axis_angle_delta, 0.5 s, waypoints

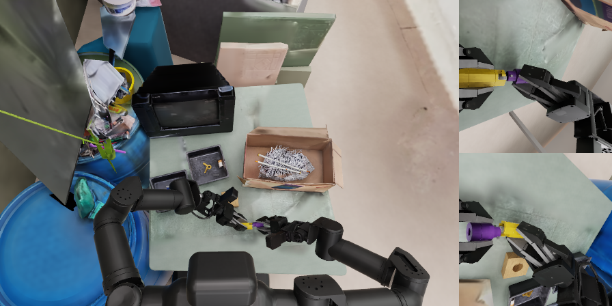R 276 -156 77, 24 67 -70, 86 19 47, 26. L 276 -85 60, -36 -80 -48, -87 9 49, 26. Camera 76 -7 1314, 38 -1 -92, 2 -100 2

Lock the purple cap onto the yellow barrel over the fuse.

right position: -0.9 0.7 -0.5; rotation: 0.92 -0.01 -0.40 7.7; gripper: 0.0
left position: -0.2 -0.3 0.4; rotation: -0.95 0.12 -0.27 0.7; gripper: 0.0
